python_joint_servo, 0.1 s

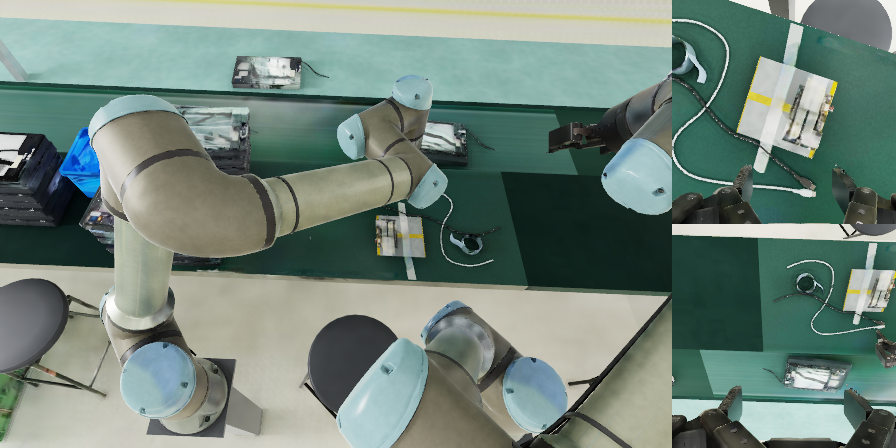R joints 45 -126 110 -96 -70 -42, 380 -394 424, 49 -1 -87, -2 100 -2, 88. L joints 36 -65 88 -115 -93 -72, 483 -123 138, -1 -6 -100, -32 95 -5, 70. Camera -110 32 927, 52 0 -85, 3 -100 2
right.servo_j([0.791, -2.205, 1.912, -1.682, -1.230, -0.725])
right.gripper.move(0.088)
left.servo_j([0.634, -1.141, 1.532, -2.016, -1.615, -1.250])
left.gripper.move(0.070)

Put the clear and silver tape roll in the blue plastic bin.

left.servo_j([0.541, -1.037, 1.444, -2.024, -1.596, -1.395])
